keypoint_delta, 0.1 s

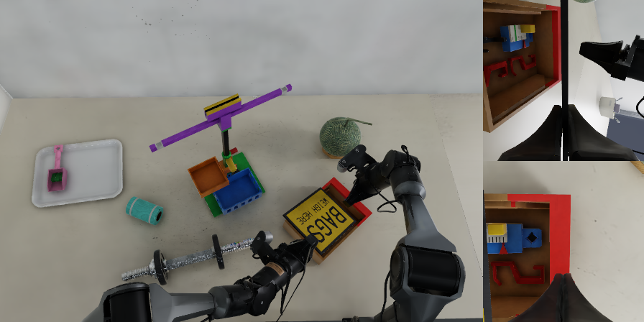R 311 931 360, -11 98 14, 76 -1 65, 0. L 168 885 208, 67 43 60, 32 -90 29, 4. Camera 1046, 0 90 43, 100 0 0

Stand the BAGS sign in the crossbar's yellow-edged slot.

L498495495500502497503494500
